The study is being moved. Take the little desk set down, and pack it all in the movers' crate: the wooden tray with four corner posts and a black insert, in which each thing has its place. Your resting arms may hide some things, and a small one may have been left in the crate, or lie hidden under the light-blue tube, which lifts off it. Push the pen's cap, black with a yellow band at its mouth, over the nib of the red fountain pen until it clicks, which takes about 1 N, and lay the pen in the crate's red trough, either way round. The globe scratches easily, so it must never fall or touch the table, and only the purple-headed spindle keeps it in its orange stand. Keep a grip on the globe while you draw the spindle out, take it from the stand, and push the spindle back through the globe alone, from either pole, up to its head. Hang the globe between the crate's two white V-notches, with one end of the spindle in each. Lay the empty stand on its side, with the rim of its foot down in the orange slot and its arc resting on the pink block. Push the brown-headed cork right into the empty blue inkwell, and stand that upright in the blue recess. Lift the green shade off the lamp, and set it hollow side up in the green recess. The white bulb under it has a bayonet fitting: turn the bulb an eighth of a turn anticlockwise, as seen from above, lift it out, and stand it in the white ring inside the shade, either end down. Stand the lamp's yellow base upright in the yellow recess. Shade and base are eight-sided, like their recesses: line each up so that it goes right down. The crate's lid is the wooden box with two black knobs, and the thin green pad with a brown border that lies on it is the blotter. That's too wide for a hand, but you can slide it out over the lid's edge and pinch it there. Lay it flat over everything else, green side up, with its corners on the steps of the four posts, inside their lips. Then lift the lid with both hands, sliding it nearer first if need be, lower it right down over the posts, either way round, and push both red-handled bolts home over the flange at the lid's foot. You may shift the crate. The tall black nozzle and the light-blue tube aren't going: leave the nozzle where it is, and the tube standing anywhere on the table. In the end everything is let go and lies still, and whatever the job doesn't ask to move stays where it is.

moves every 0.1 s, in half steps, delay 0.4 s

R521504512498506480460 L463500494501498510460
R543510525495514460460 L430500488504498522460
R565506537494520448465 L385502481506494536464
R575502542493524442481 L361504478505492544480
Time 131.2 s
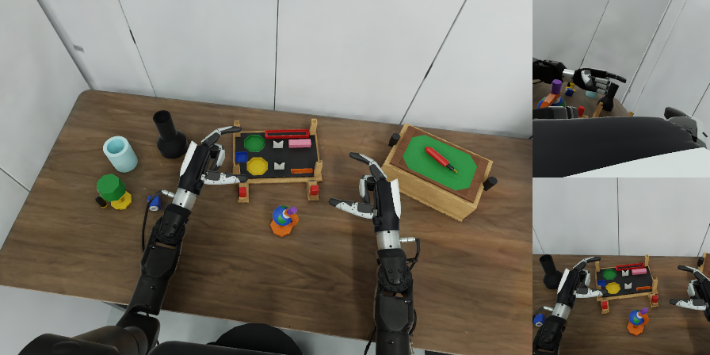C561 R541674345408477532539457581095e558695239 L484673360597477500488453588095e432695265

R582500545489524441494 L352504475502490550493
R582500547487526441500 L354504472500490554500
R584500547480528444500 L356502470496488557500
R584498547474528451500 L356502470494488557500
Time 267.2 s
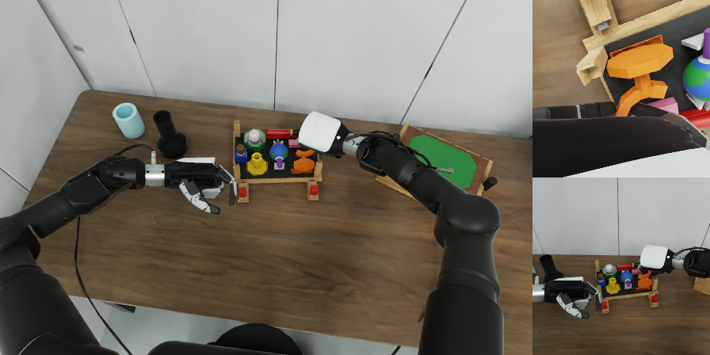C561 R531699382503599515405498531013e580638304 L476675328557500418582502557021e387649298

R504514496
hold
hold
hold
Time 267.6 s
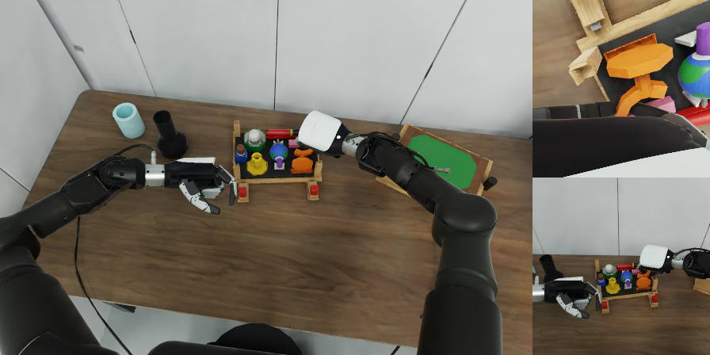C561 R530702381501599514405497531013e579638305 L476675328557500418582502557021e387649298

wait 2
R500500500500500500526
R500500498500500500526
R500500498500500500514
R502502500500500498505
R504504500
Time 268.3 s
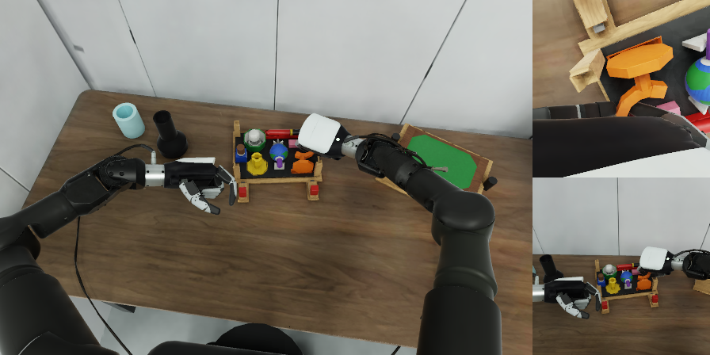C561 R530702381502599514405498531014e579638305 L476675328557500418582502557021e387649298

hold
hold
R502476496
R502450496
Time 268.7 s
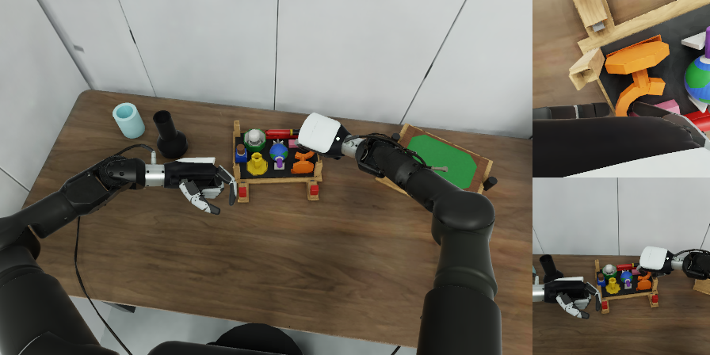C561 R530702381502599514405497531026e579637305 L476675328557500418582502557021e387649298

R538434502498518504540
R578432509494536505540
R618450507492544501540
R631462505492546499526
R633468501494546499512
R634470497494544497500
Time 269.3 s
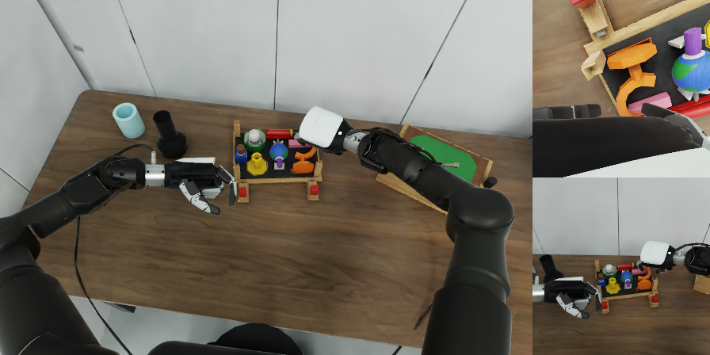C561 R533693380501599511407497538053e585632304 L476675328557500418582502557021e387649298

R634474491492544499500
R636476489494544499500
R635478485494544497500
R634482479490544497500
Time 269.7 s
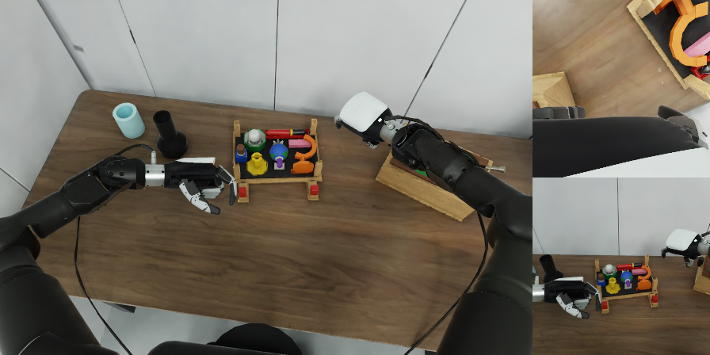C561 R561685382505600504427501568083e598626296 L476675328557500418582502557021e387649298

R631486469488542497500
R631488463490542497500
R621490462490540497500
R609490464490538497500
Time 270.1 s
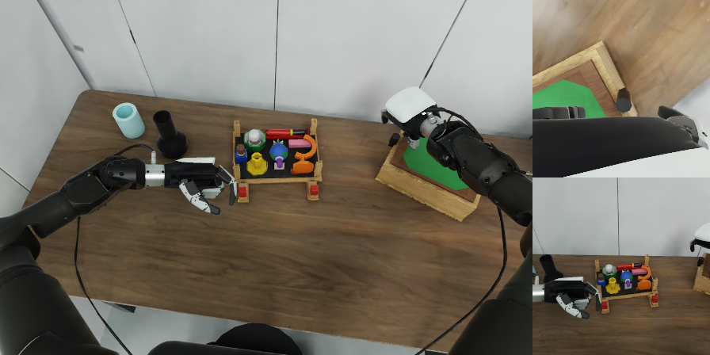C561 R586681379506600496450506586083e606621290 L476675328557500418582502557021e387649298

R577504471492530501500
R554514480494522503500e507516489
R527524487496512502500e503524494
R511532491
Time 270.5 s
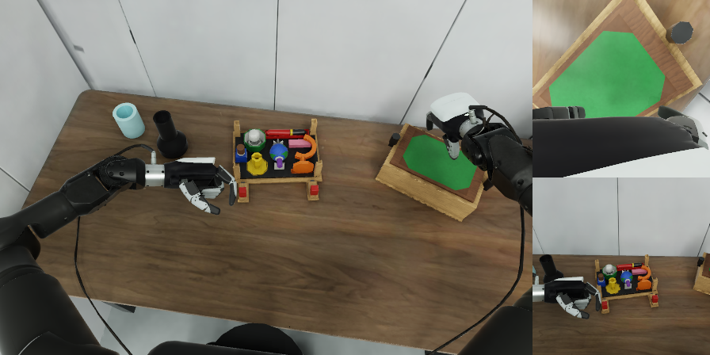C561 R606680373505599488472513595083e610619285 L476675328557500418582502557021e387649298

R505524491
R500514496
R500506500
R500504500
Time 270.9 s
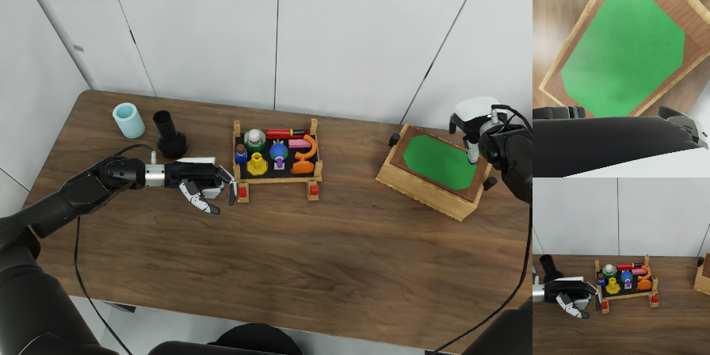C561 R616681370502599485485515598083e611619283 L476675328557500418582502557021e387649298

R500504500
R502504498
R500504498
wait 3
R502510500
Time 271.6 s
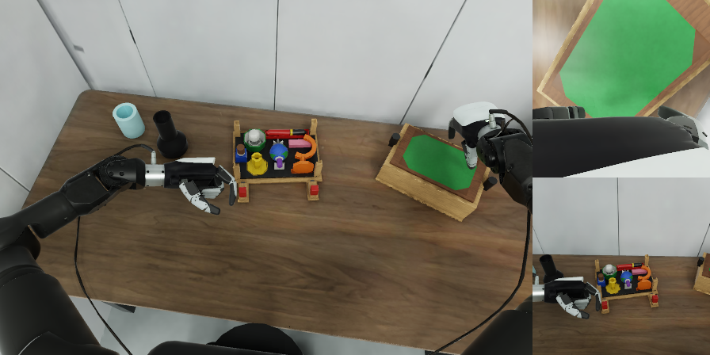C561 R616683369502599484485516598083e611621283 L476675328557500418582502557021e387649298

R504522502
R504526500
R502522496
R495514491
R490508485
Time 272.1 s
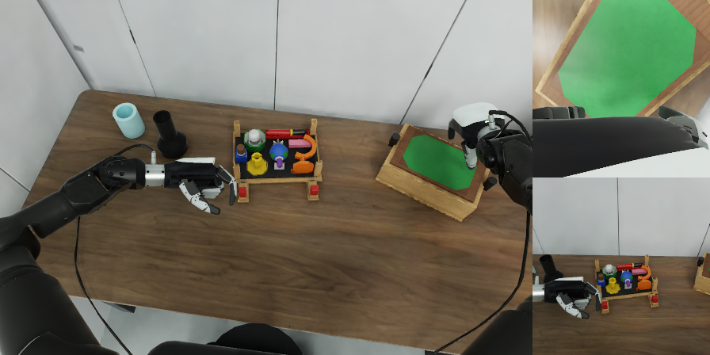C561 R616684370502599485486515598083e611622283 L476675328557500418582502557021e387649298

R485504478
R483504472
R489502471
R491502475
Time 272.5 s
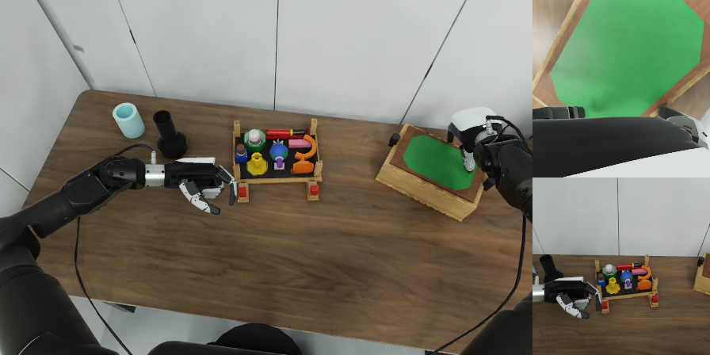C561 R615687369502599485486515598083e611623282 L476675328557500418582502557021e387649298

R494502479e510512481
R496502484e506516485
R496506484
R496506482
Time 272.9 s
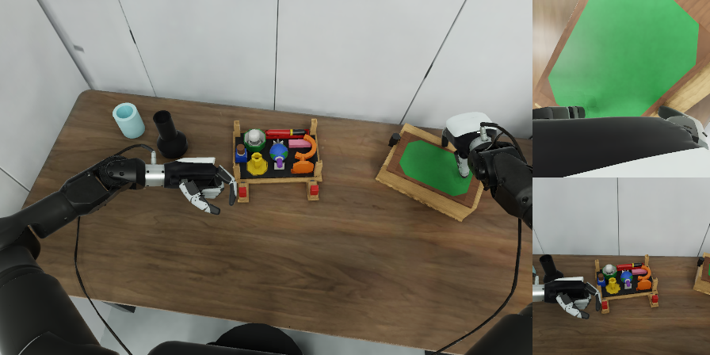C561 R612687366502599485485515598083e613623280 L476675328557500418582502557021e387649298

R494504481
R494504481
R498504486
R501504492
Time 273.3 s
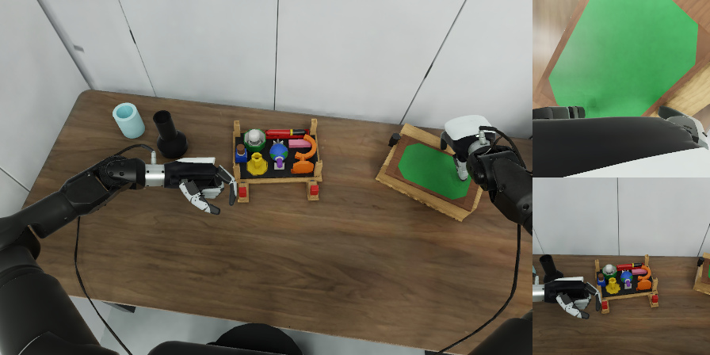C561 R611687363502599486485514598083e614625277 L476675328557500418582502557021e387649298

R503502494
R504502496
R504502496
R504502496
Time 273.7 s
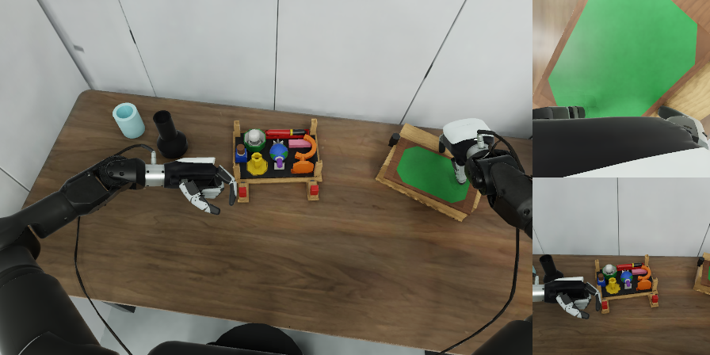C561 R610687362502599485485515598083e615625276 L476675328557500418582502557021e387649298

R502500496
hold
hold
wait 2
R502476504
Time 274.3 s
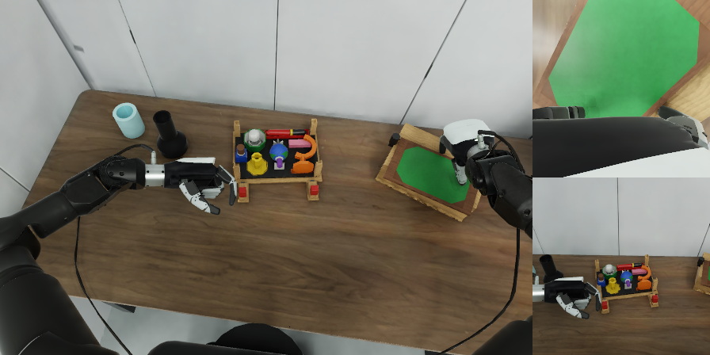C561 R610687361502599485485515598084e615624276 L476675328557500418582502557021e387649298

R507452509
R501446506504480481460
R488446501508456467460
R473470489507440457470
R470488481507432451488e518492468
R463496474505428451500e518496464
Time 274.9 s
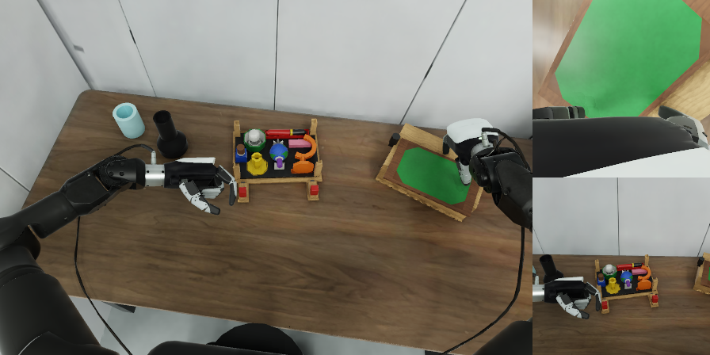C561 R612684360505598483484517597075e616622275 L476675328557500418582502557021e387649298

R460502466503430455500
R459504458503430455500
R457504457503428455500
R457504455503426457500
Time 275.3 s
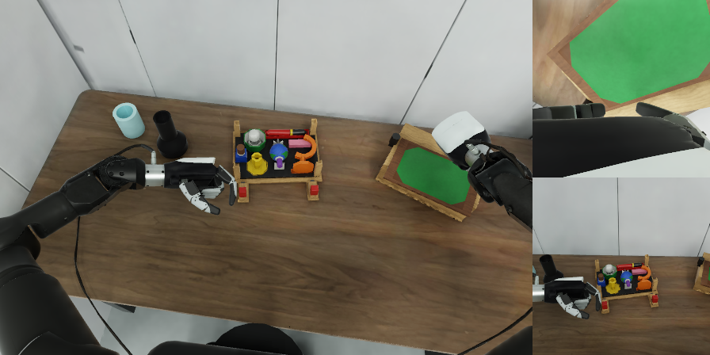C561 R608677359541591500452522585034e619617271 L476675328557500418582502557021e387649298

R456502453503428457500
R460504452501430456500
R459506454499430454500
R465514462499432452500
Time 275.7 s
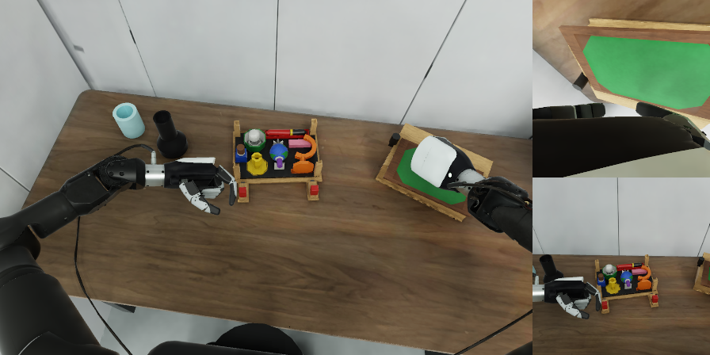C561 R600676353562572531426540554034e622614264 L476675328557500418582502557021e387649298

R468520467498432450500
R477530476496436446500
R480534482498438444500
R483534492497438442500
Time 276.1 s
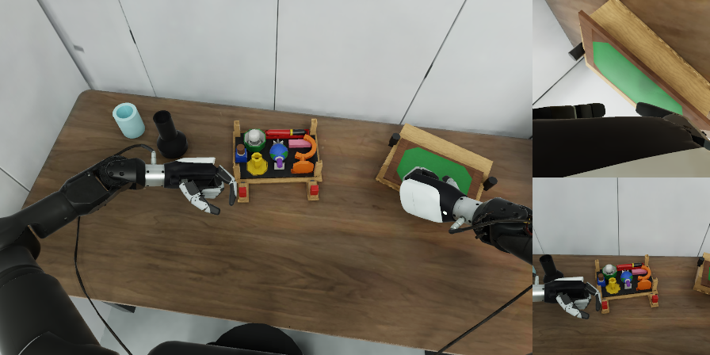C561 R591678343556547568429569512034e623610261 L476675328557500418582502557021e387649298

R485534496497440442500
R489526509500450450500
R493522523499460460500
R495514527500476478500e472478554
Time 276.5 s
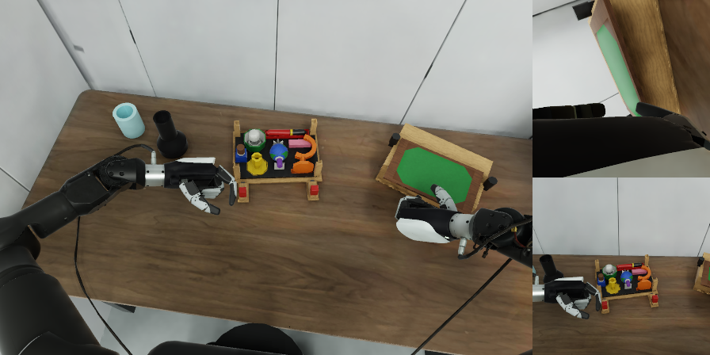C561 R589685339536528589464592486034e622608264 L476675328557500418582502557022e387649298

R501506530499492492500e473476545
R500496522
R500494514
R497496506
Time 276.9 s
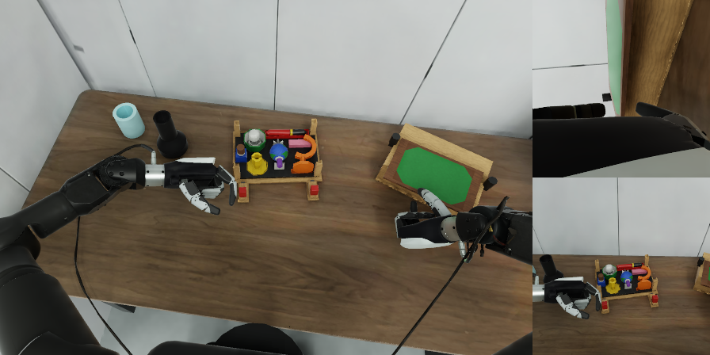C561 R587690340517521596494598480034e619607271 L476675328557500418582502557022e387649298

R496498502
R496498504
R496498504
R496498502
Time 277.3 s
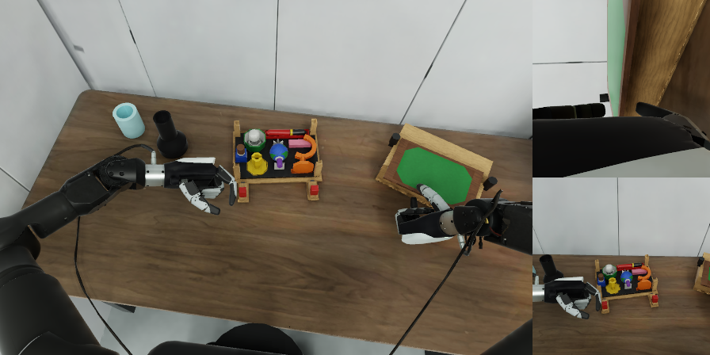C561 R588690343515521596497598479034e616605275 L476675328557500418582502557022e387649298

hold
hold
hold
hold
R501502510
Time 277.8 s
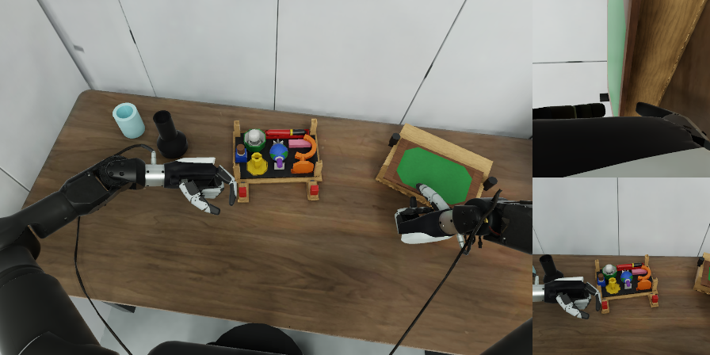C561 R588690344515521597497598479034e616605276 L476675328557500418582502557022e387649298

R504504516
R502504518
R502506516500502500500e481486526
R501506512e479482529
R502502514
R504498516
R501500512
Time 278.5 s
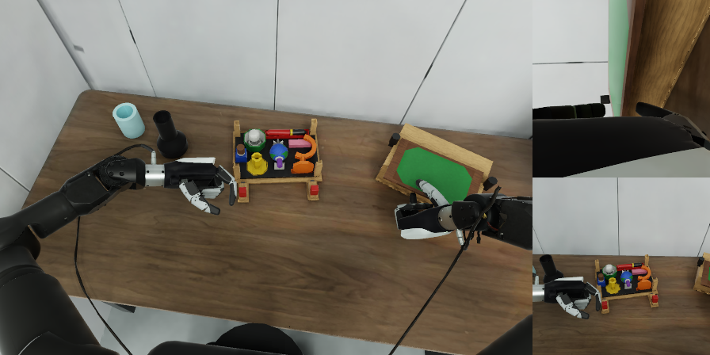C561 R588690346516521597497598480034e615605278 L476675328557500418582502557022e387649298

R501500508500500500469e488490515
R500502502500500500469e489490513
hold
hold
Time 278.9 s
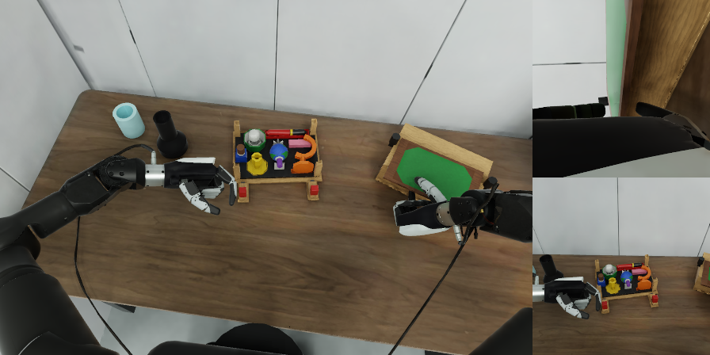C561 R588691349516520597497598480034e612603281 L476675328557500418582502557022e387649298

hold
hold
hold
hold
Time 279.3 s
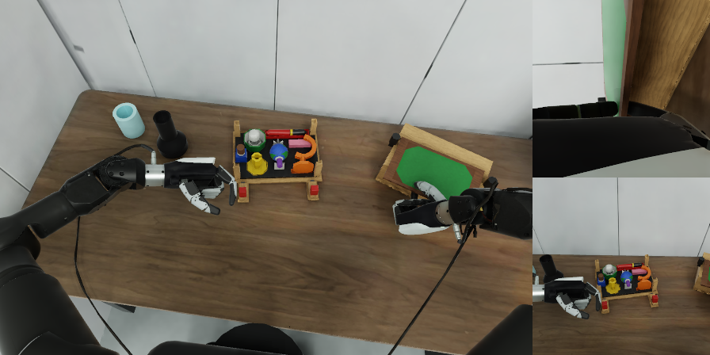C561 R588691349516521596497598479006e611602283 L476675328557500418582502557022e387649298

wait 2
R495478493
R490456483
R467444494500494502500
R450442506500488502500e483450508
R412462526500474502500e460464541
R380480540500464502500
R360492546500462502500
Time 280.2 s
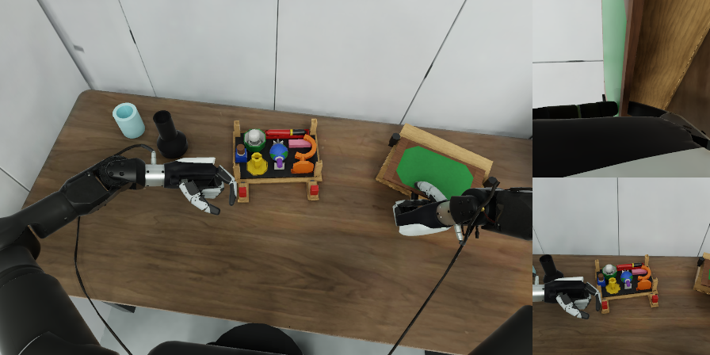C561 R586686347515522596497598478006e610598283 L476675328557500418582502557022e387649298

R362496544500462500500
R364496544502466498500
R362496542502468498500
R360496540500472500500e403502565
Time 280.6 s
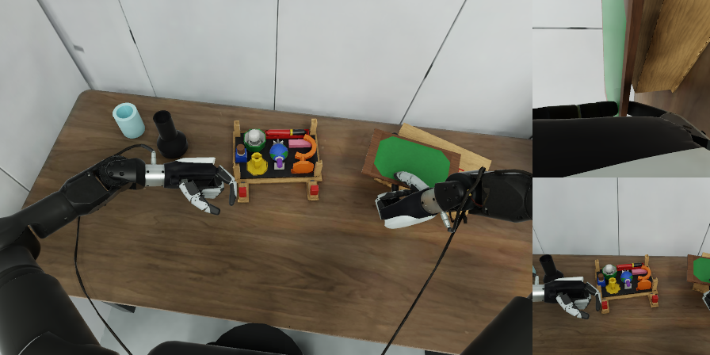C561 R567682352496523597500597477006e602594290 L476675328557500418582502557022e387649298

R359498538500476502500e398504560
R361498536500480500500
R363502532500482500500
R368500529502486502500
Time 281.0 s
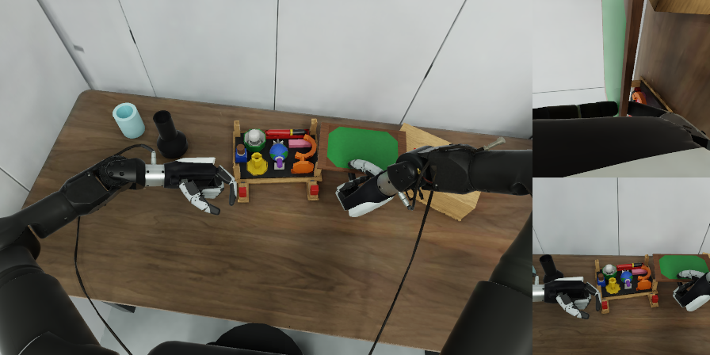C561 R544683359479524595505597477006e589596301 L476675328557500418582502557022e387649298

R376498526500492502500
R400502519
R417504517
R449514512
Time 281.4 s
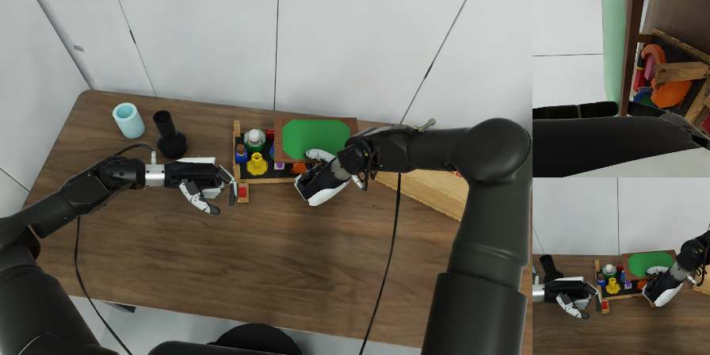C561 R516683366466524591507597477006e569599312 L476675328557500418582502557022e387649298

R473522507
R490524503
R498522500
R502516500
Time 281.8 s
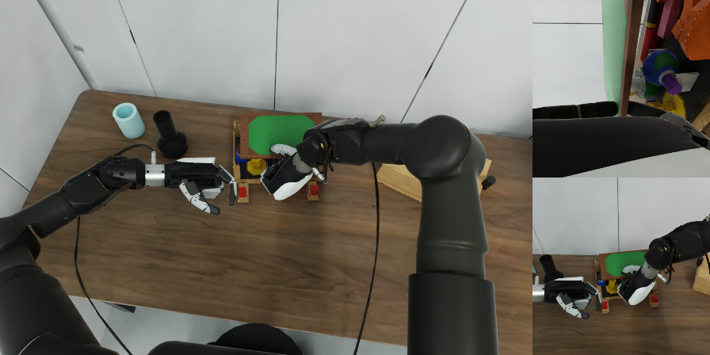C561 R499684369463523590507597478006e556602315 L476675328557500418582502557022e387649298

R500512498
R500506500
hold
hold
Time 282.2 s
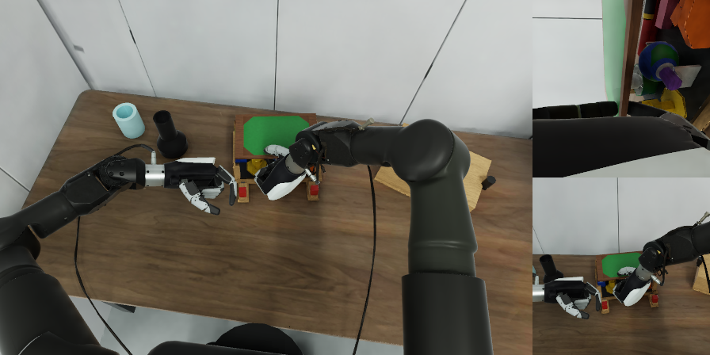C561 R498687369464524590507597477006e554605316 L476675328557500418582502557022e387649298

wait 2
R500510498
R500516498
R500518498
R502514498
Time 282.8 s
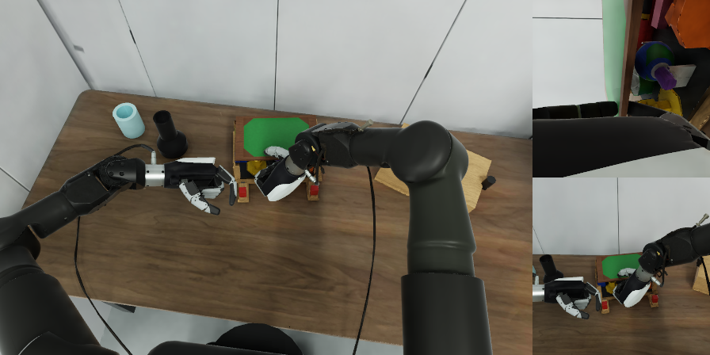C561 R498688369464524590507597477006e554606316 L476675328557500418582502557022e387649298

R502510500
R500510500
R500510500
R500510500
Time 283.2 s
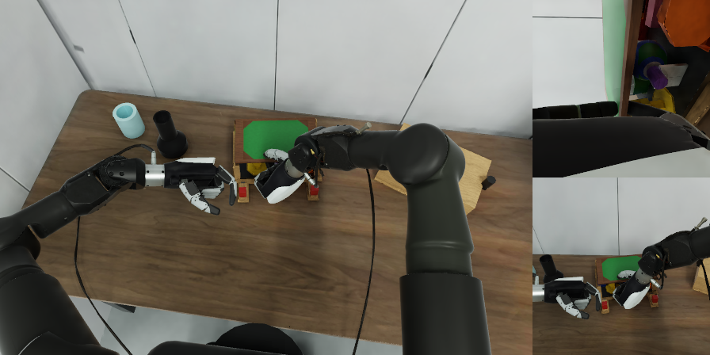C561 R498690369464524590507597477006e554608316 L476675328557500418582502557022e387649298

R500506500
hold
hold
hold
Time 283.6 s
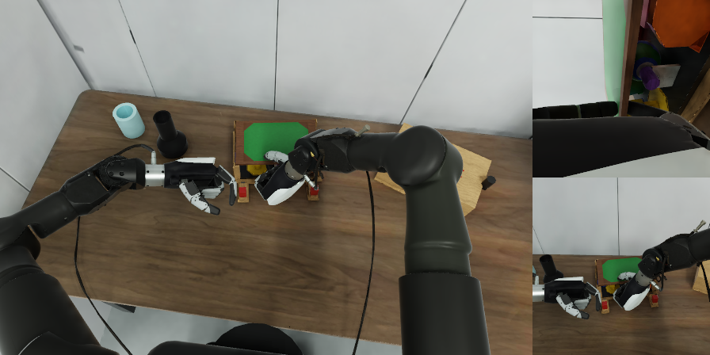C561 R498692369464524590507597477006e553609316 L476675328557500418582502557022e387649298

R498500500500500500530
R500500500500500498530
R500500502500500498516
R500500500500500500505
hold
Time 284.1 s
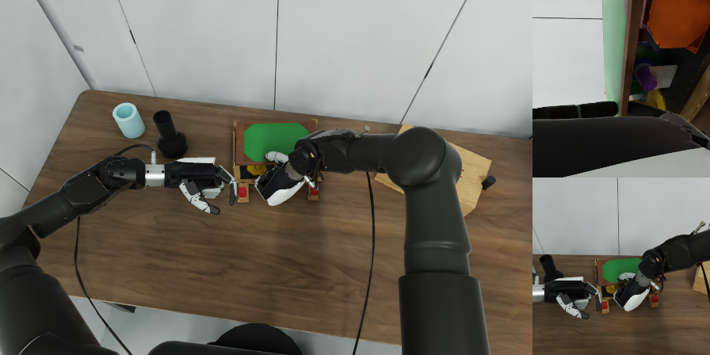C561 R499693369464524590507597477011e553609316 L476675328557500418582502557022e387649298

hold
hold
R501500476
R503498453
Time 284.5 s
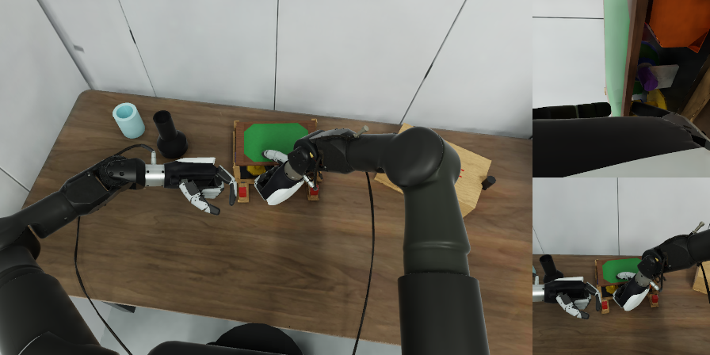C561 R498693369464524590507597477023e554609316 L476675328557500418582502557022e387649298

R505488437
R508470445498502502500
R539470469489528523510
R567478488481550542510
R591490504477564549506e617526469
R599504505476566551500e614538461
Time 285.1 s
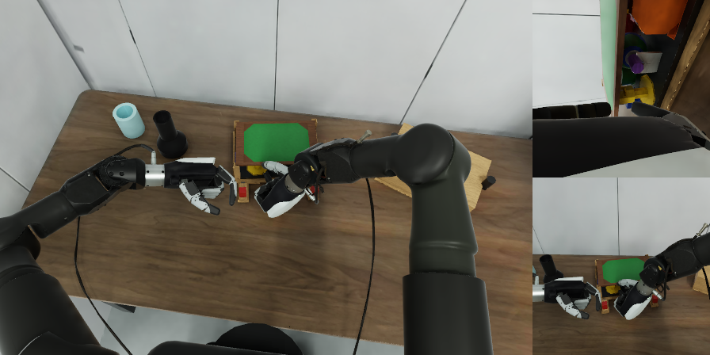C561 R499692360465525590508597477023e557607315 L476675328557500418582502557022e387649298

R597504503476564553500
R601504503478566553500
R611502503480568551500
R615502499480568551500
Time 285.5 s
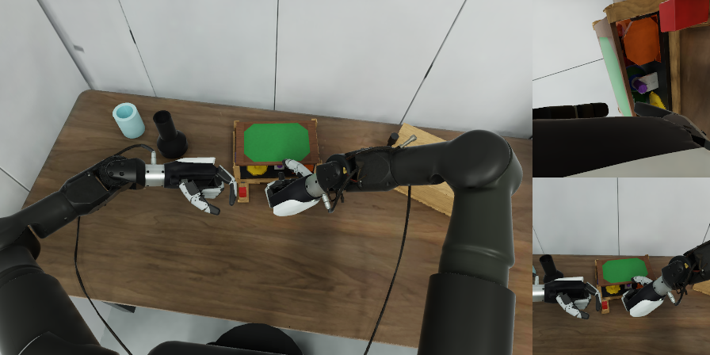C561 R511688359489529595473591469029e574607311 L476675328557500418582502557022e387649298

R623500498483570548500
R631500497485570546500
R636498495487570546500e580542408
R642496492489570544500e572542405
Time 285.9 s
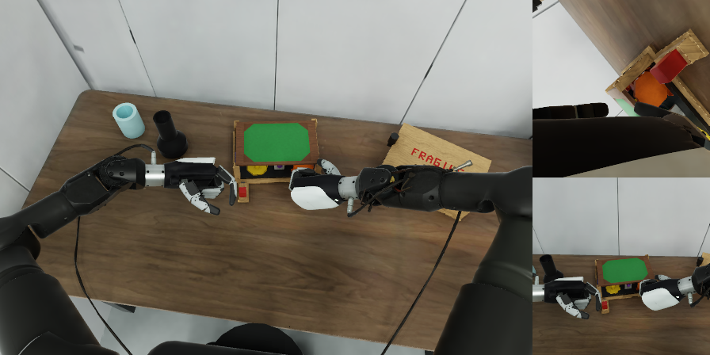C561 R530687360518545587430568479029e593615301 L476675328557500418582502557022e387649298

R644496488489570542500
R643494486490568539500
R641490484494564537500
R641488482496562535500e539524417
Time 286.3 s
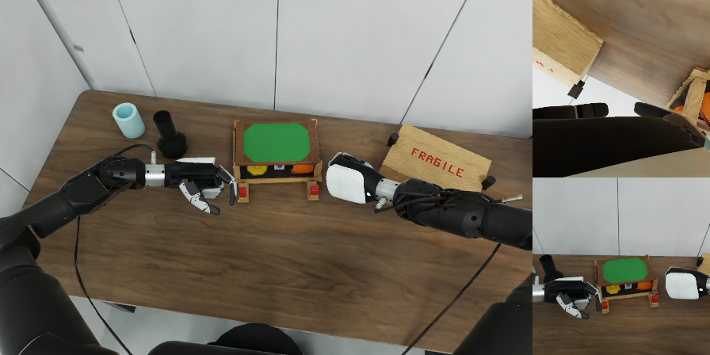C561 R558686360539565565409537518029e610621284 L476675328557500418582502557022e387649298

R642488478498560532500e533528416
R642490474498560536500
R643492468500560536500
R641486468504558536500
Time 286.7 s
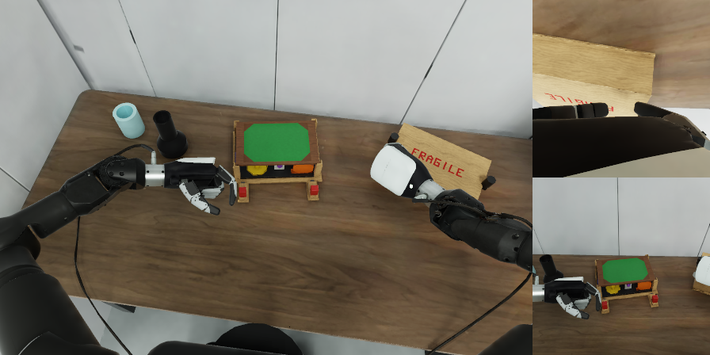C561 R584683358543580542418515555029e618625270 L476675328557500418582502557022e387649298

R625482470508550533500e515518436
R613482471508544531500e509524441
R588504476505534528500
R570520482504526518500
